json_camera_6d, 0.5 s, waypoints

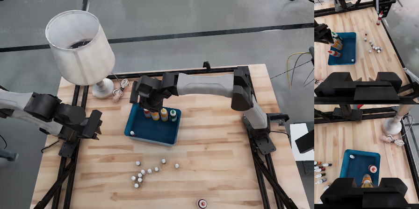R -15 23 953, -40 36 84, 10 -90 43, 19. L -243 128 834, 62 49 62, -27 87 -42, 22. Camera 1001, -9 -45 -89
{"right": {"position": [-0.015, 0.023, 0.953], "rotation": [-0.910, -0.254, -0.328, 0.095, -0.898, 0.431], "gripper": 0.019}, "left": {"position": [-0.243, 0.128, 0.834], "rotation": [0.737, -0.096, -0.669, -0.265, 0.869, -0.417], "gripper": 0.022}}

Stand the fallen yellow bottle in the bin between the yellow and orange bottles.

{"right": {"position": [-0.007, 0.019, 0.987], "rotation": [-0.893, -0.296, -0.340, 0.136, -0.895, 0.424], "gripper": 0.000}, "left": {"position": [-0.243, 0.128, 0.834], "rotation": [0.738, -0.095, -0.668, -0.266, 0.869, -0.417], "gripper": 0.022}}
